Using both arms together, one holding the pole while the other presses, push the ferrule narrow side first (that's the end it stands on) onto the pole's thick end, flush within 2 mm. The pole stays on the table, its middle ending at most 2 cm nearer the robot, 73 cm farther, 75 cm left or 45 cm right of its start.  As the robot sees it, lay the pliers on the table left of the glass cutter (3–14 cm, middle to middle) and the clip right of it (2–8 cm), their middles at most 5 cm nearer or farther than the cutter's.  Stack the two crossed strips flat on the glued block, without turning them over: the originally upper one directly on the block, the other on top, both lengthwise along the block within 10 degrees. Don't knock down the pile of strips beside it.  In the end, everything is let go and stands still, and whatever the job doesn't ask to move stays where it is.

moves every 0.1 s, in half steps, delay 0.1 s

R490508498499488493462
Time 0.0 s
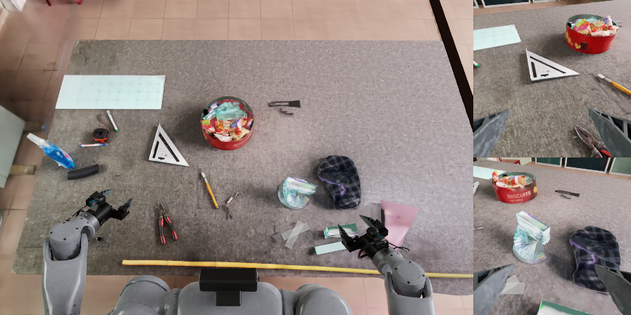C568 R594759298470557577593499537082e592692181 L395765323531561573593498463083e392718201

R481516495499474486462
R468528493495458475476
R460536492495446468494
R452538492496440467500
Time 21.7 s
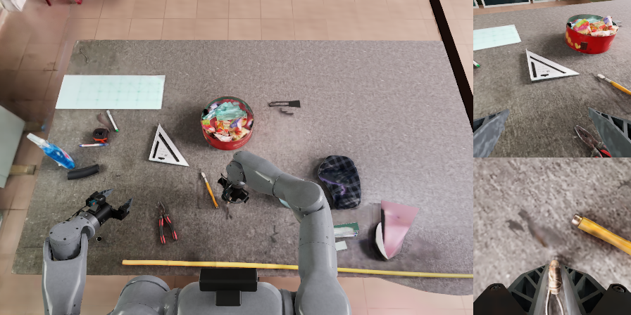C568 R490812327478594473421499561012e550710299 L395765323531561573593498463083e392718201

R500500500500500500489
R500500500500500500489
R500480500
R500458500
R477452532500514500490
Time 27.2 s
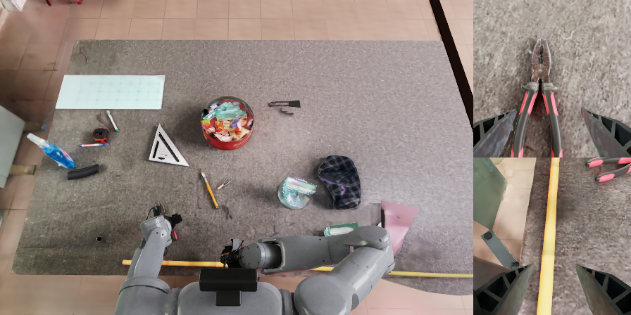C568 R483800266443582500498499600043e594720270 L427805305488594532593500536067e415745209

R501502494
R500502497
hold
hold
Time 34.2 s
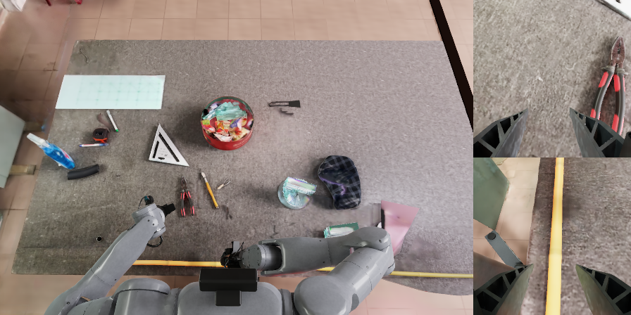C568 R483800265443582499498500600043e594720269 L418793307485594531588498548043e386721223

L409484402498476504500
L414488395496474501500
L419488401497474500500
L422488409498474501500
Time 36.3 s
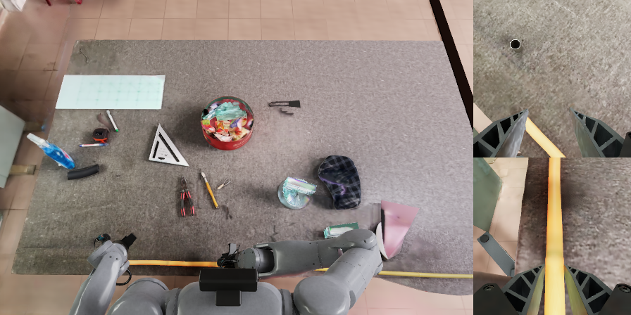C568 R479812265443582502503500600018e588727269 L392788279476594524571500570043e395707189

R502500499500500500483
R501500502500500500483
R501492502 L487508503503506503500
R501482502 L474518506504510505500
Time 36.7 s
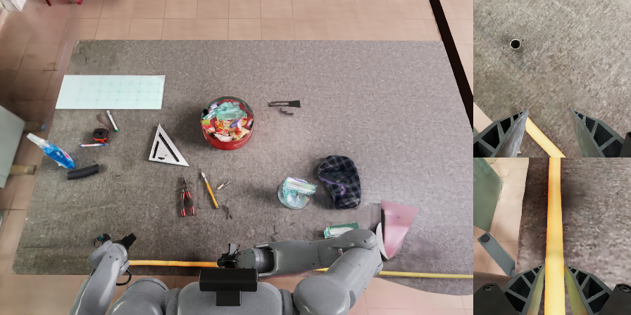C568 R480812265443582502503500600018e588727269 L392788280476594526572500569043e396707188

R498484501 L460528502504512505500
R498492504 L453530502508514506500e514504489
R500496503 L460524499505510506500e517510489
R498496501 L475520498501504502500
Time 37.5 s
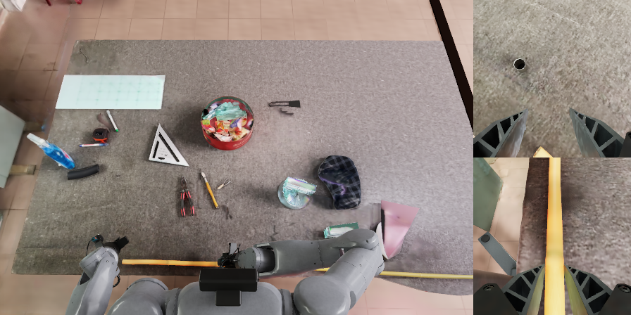C568 R480810265443582502503500600018e589726269 L382795281474591533579500561043e398708186

hold
L479510509515504509500
L460518517527508517500
L439538511539508525500
L418546520551512533500e534536488
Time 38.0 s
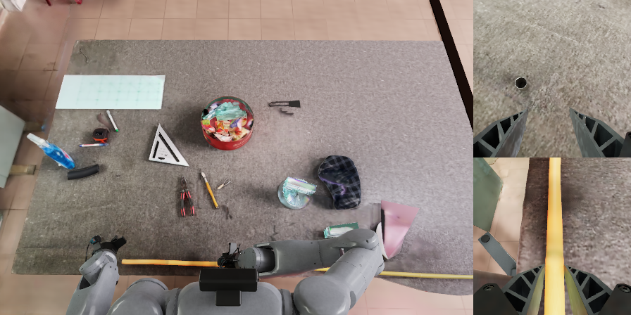C568 R480810265443582502503500600018e589726269 L375796286468581549583499556043e399708185

L424558511545510530500e531560503
L427556516543508527500
L459554510524506517500
L486556499505500503500
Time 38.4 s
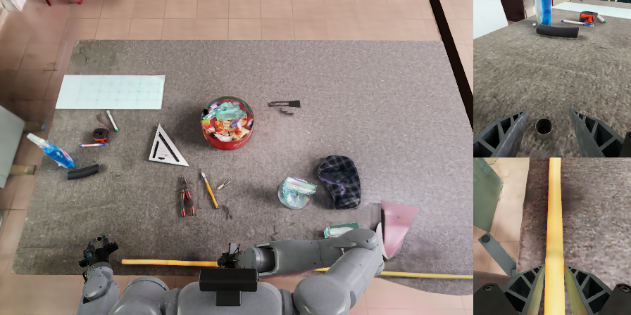C568 R480810265443582502503500600018e589726269 L359807290458551575587500549043e404719187

L500536503
L500526500
L501512502
L501504502
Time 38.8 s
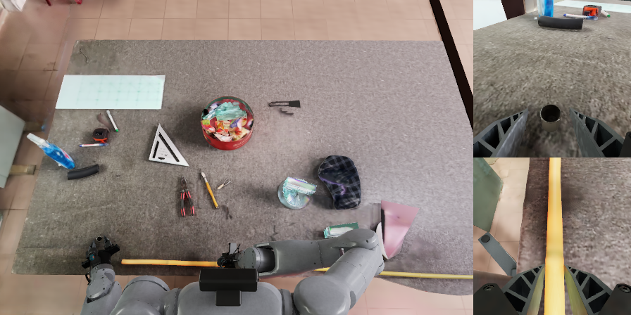C568 R480810265443582502503500600018e589726269 L359812290458550576587500549043e405723189

hold
hold
hold
L501500502500500500460
L500502500500500500460
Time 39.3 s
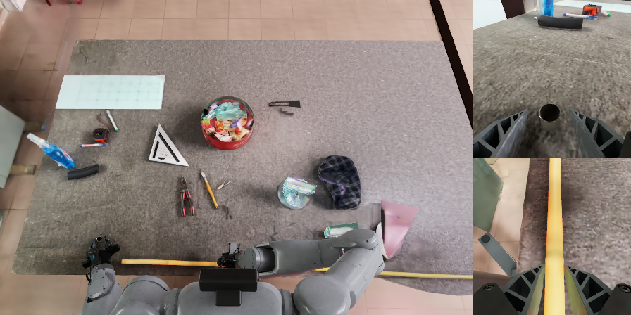C568 R480810265443582502503500600018e589726269 L359813290458550576587499549028e405724190

L500500500500500500473
L502500499498500501480
L502500499498500501480
L500502497500500500480
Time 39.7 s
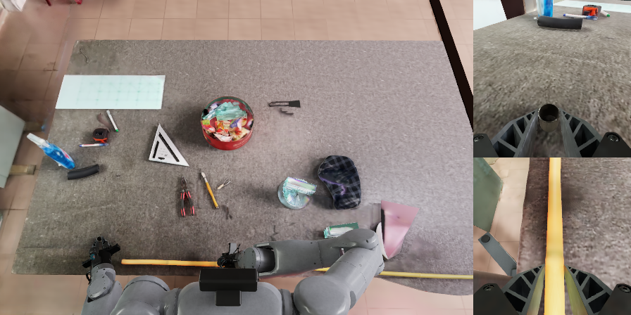C568 R480810265443582502503500600018e589726269 L359812291458550576587500549021e405723189

L499478496499498496490
L501454494497496490490
L504456486490490469490
L510476474482484447490
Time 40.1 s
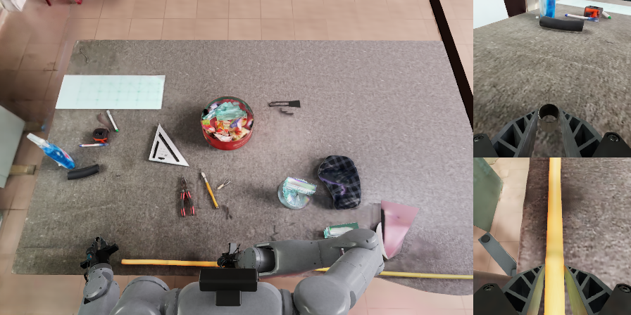C568 R480810265443582502503500600018e589726269 L360808288462559571584490553021e404718187

L510484471480484441490
L508488472479482440490
L507492471479480440490
L503492472480482441490
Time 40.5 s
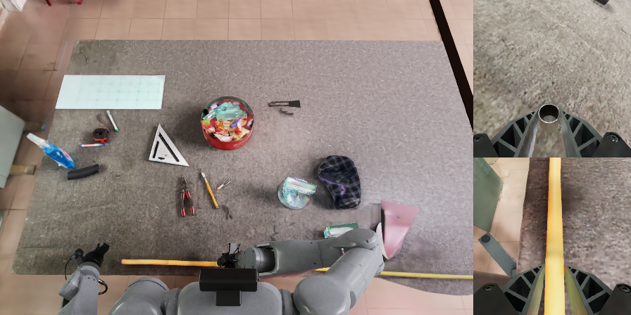C568 R480810265443582502503500600018e589726269 L365807281488582556563463568021e400712186

L500496469479482440490
L500496472477480441490e462496539
L501496473477480441490
L503498472479480440490
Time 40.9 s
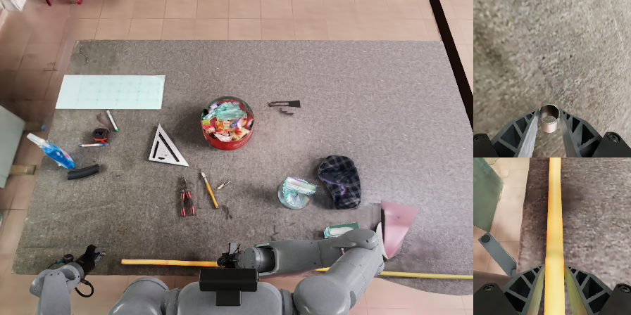C568 R480810265443582502503500600018e589726269 L368807275519588544535452581021e394709192

L504504471478482445490e436464576
L507508471478484448490e415422617
L516518472483494470490
L519530466484502493490
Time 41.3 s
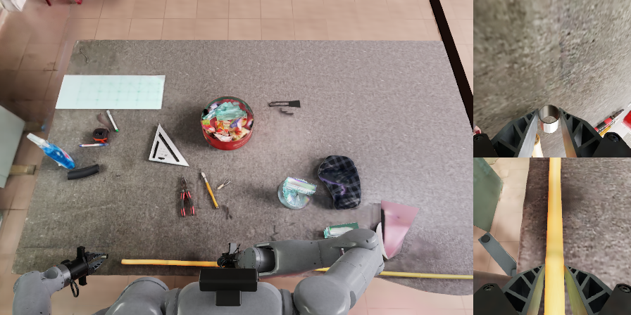C568 R480810265443582502503500600018e589726269 L371806271548578539503454589021e382702207

L521514491
L507504499e495494509
Le495492509
hold
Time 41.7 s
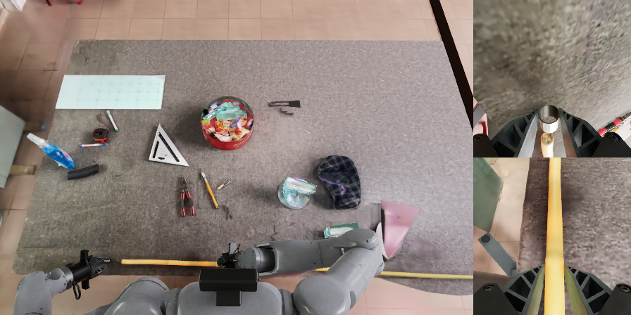C568 R480810265443582502503500600018e589726269 L374809269550579536502457590021e380700211

hold
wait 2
L516502500
L531504500
L540502498
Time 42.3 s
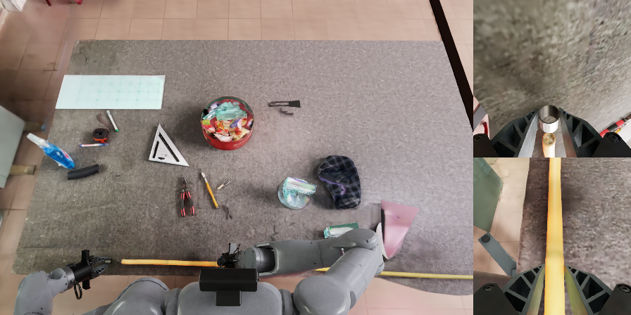C568 R480810265443582502503500600018e589726269 L375810269550579535502458591021e380700211

L537502498
L532500497
L526498500
L513500500
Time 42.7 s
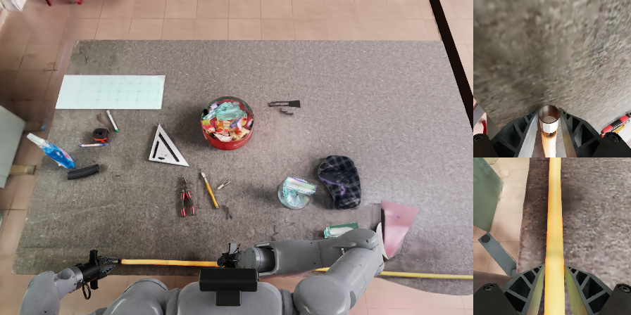C568 R480810265443582502503500600018e589726269 L382810268550579535502458591021e380698208

L506500501
hold
hold
L506498501
L507498499
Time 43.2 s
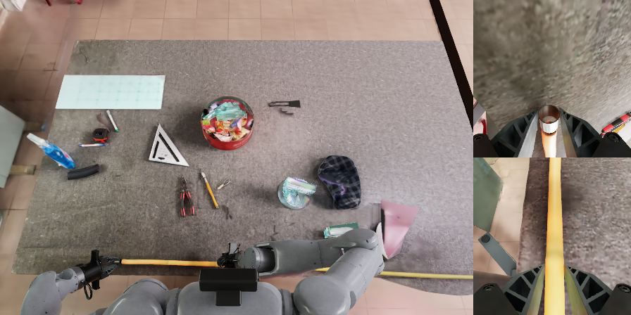C568 R480810265443582502503500600018e589726269 L383810268550579535502458591021e380698208

L507500499
L510500500
L513500500
L513500500
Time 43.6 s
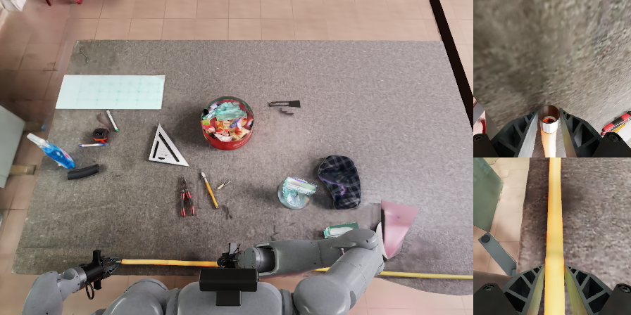C568 R480810265443582502503500600018e589726269 L385810268550579535502458591021e381698206

L513498500e509508482
L512498498e510510481
L512498505
L513500503
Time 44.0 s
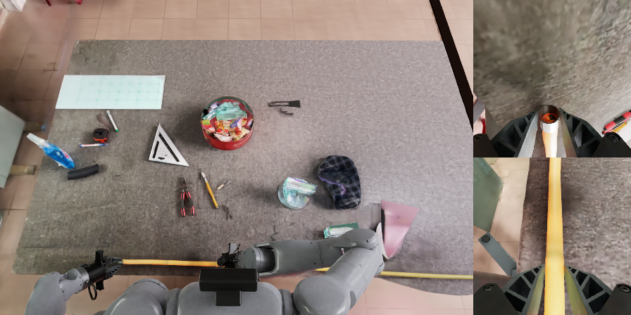C568 R480810265443582501503500600018e589726269 L387810268550579535502458591021e382699204

L514500501
L514500499
L514500499
L516498497e512510483
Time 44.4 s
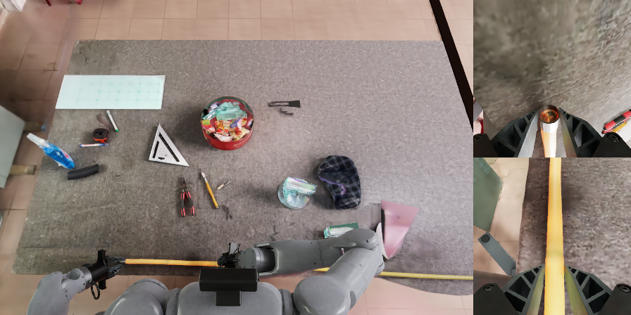C568 R480810265443582502503500600018e589726269 L389810268549579536502458591021e383699203

L515498496e510510484
L511496501
L511496501
L511496501
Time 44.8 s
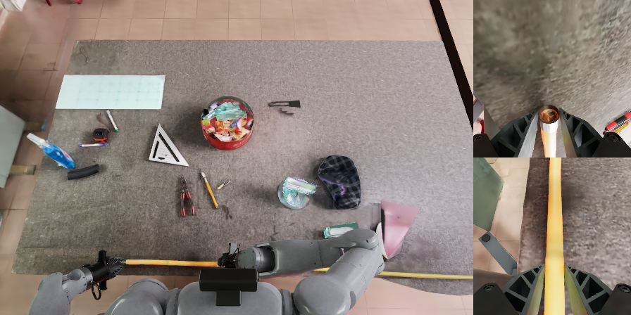C568 R480810265443582501503500600018e589726269 L389810268549580536502458591021e384700201

L511498501
L511498501
L511498501
L508498501
L506498501
L504498499
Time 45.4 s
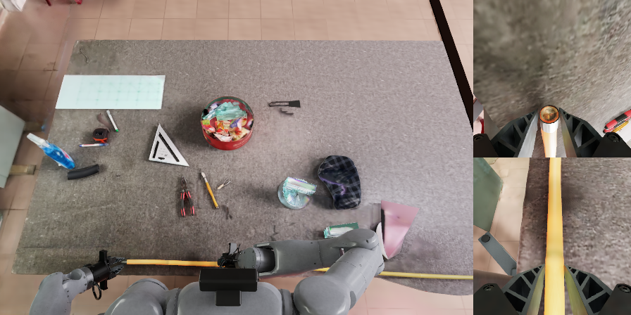C568 R480810265443582502503500600018e589726269 L390810268550579536502458591021e384700201

L504498499
L506500501
L504500502
L506500501
L504500499
L504500499
L504500499
L504500499
L500500500
L497500500
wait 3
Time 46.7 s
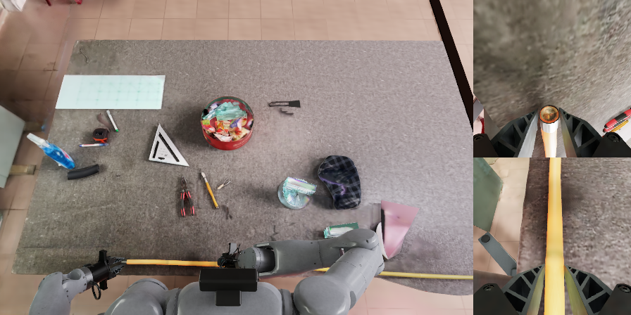C568 R480810265443582502503500600018e589726269 L390810268550579535502458591021e384700202

hold
L497500500500500500522
L497500500500500500522
L496500501501500502517
R506504498 L495500504
R506504498 L497500503
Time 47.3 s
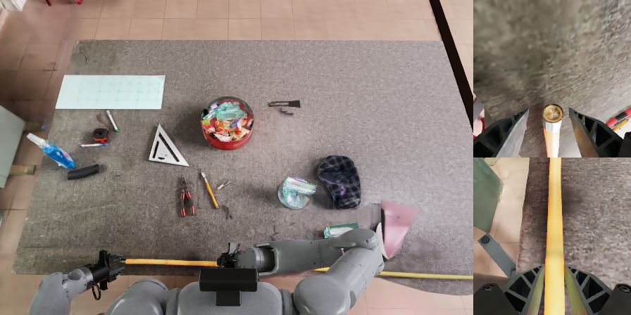C568 R479809265442582502503500600018e589727269 L390810268551579535503458591042e384700201

R504504499
R504504499
R504504499 L491484495
R504504499 L484468490
R503506500 L487458487
R500510500 L490454490
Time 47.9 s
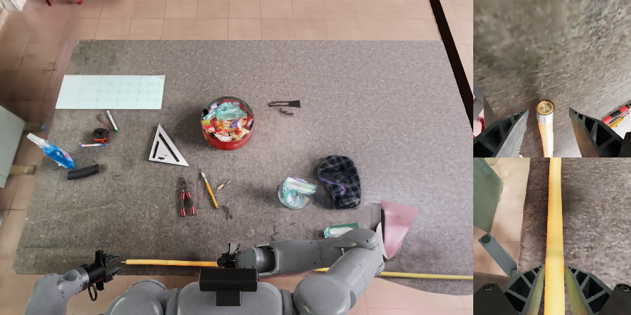C568 R480810265442582502503500600018e589727269 L388805268550579536502457590042e384698200

R499512498 L495452497e519494466
R497510497 L500452500e524502463
R497506497500500500525 L503456513
R497502497500500500525 L502464509
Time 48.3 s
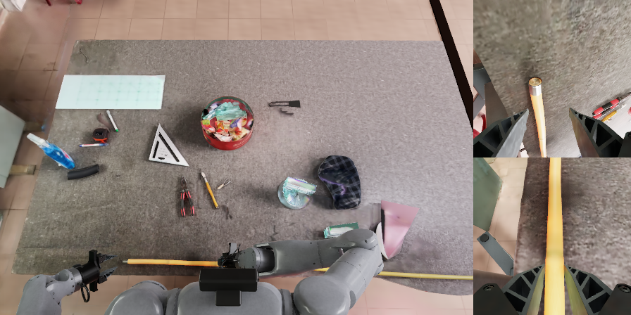C568 R480812265443582502503500600022e589727269 L387795268550579536502457590042e387695194

R499502498500500500519 L500482500e510504487
L500496497e510512490
R507480499 L503498503
R514460499
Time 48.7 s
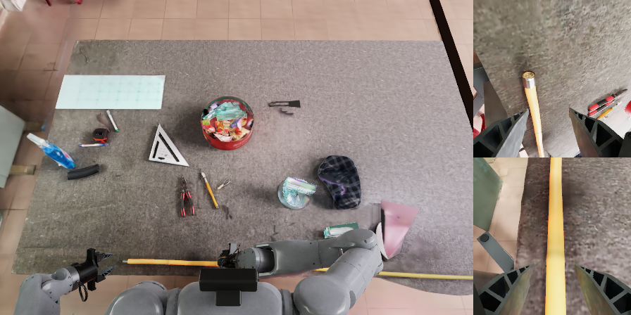C568 R480811265443582502503500600041e590726268 L387792268550579536503457590042e389696192

R523438502 Le514524489
R528426506 Le517532486
R524440507 L501496507
R518458506
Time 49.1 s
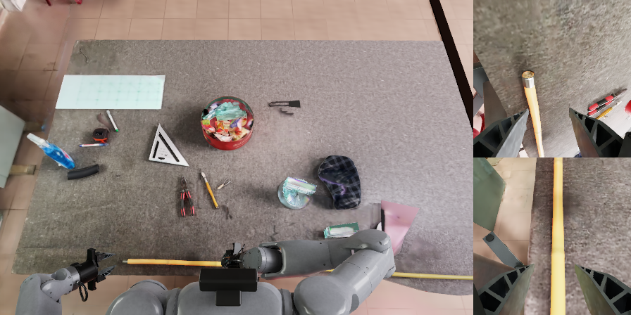C568 R485798264443582501503500600041e595720267 L387792268550579536502457590042e390698191

R509480505
R502492506 Le511518494
R500498503 Le509518495
hold
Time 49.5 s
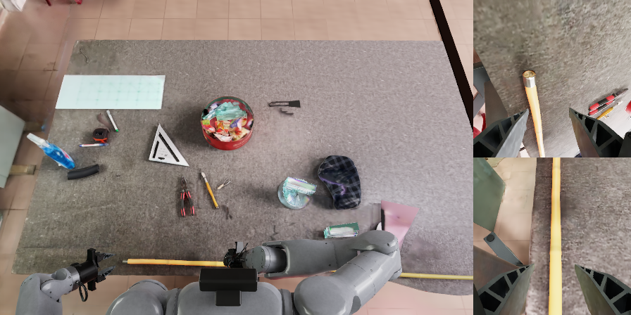C568 R486796265443582502503500600041e597718266 L387792268550579535503458590042e391699190

hold
hold
hold
hold
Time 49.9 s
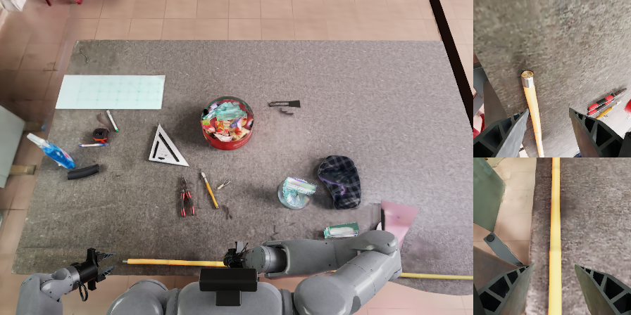C568 R486796265443582502503500600041e597718266 L387792268550579536503457590042e391700190

hold
hold
hold
hold
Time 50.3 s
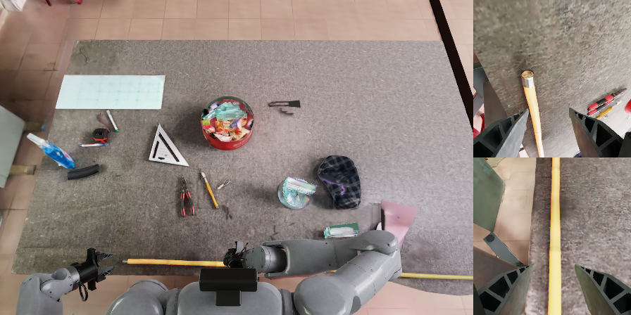C568 R486796265443582502503500600041e597718266 L387792268550579536503457590042e391700190

hold
hold
hold
hold
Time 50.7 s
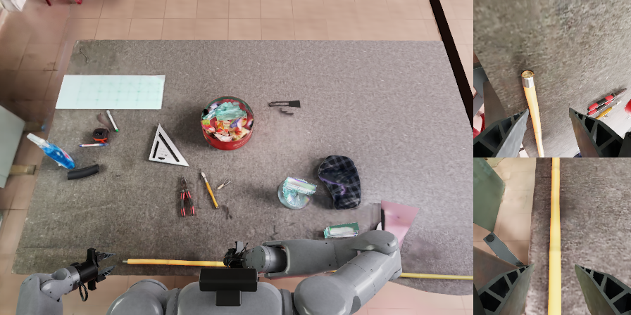C568 R486796265443582502503500600041e597718266 L387792268550579536503457590042e391700190

done
